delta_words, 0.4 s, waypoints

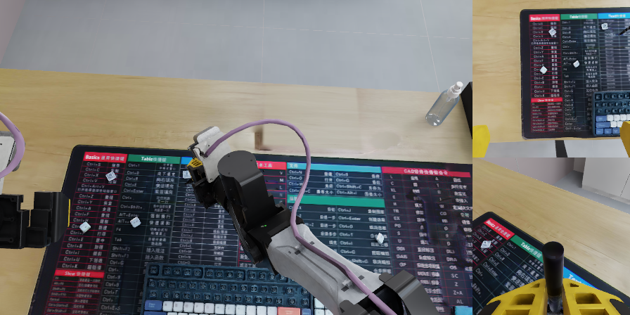R -58 715 376, -52 42 74, 82 1 57, 9. L -279 539 212, 5 88 47, 100 -2 -5, 94. Camera 852, 1 88 47, 100 -1 0

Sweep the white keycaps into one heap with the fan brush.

R left 73 up 6 away 10 tipaway 3 ccw 12 tipleft 2 close 9 L right 0
